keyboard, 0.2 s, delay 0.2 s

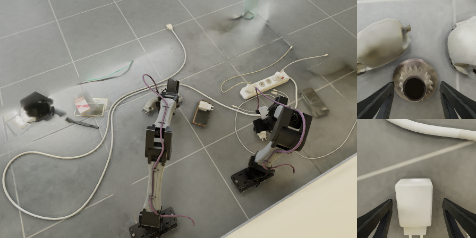R 437 1065 515, -3 98 18, 98 -1 19, 66. L -68 1037 634, -20 89 40, 91 1 42, 59. Camera 1090, 0 88 47, 100 0 0

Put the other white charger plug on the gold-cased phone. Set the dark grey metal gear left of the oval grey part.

R> a1 s1
